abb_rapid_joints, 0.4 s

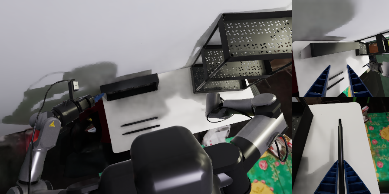R joints -48 -74 98 -99 141 -68 -108, 206 -509 55, -3 -58 -82, -100 5 0, 11. L joints -11 61 -7 -114 -87 -53 -109, 400 172 296, 44 -67 -60, -17 -71 68, 37. Camera 132 5 1160, 23 -6 -97, -24 -97 0
T_ROB_R: MoveAbsJ [-47.8,-74.2,97.7,-98.6,140.8,-67.6,-107.8], vmax, fine, tool0;
T_ROB_R: g_MoveTo 11.5;
T_ROB_L: MoveAbsJ [-11.4,61.2,-6.7,-114.1,-87.1,-52.9,-108.9], vmax, fine, tool0;
T_ROB_L: g_MoveTo 36.6;

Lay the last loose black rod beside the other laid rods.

T_ROB_R: MoveAbsJ [-48.9,-76.8,97.4,-104.5,141.0,-70.8,-106.4], vmax, fine, tool0;
T_ROB_R: g_MoveTo 0.0;
T_ROB_L: g_MoveTo 35.8;
